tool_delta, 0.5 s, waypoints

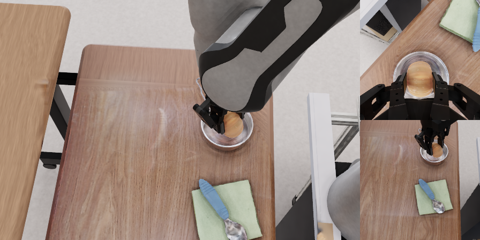R 92 744 381, 14 98 -17, -78 0 -63, 40. Camera 792, 0 89 45, 100 0 0

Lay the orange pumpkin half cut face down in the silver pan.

R496503515500500500461
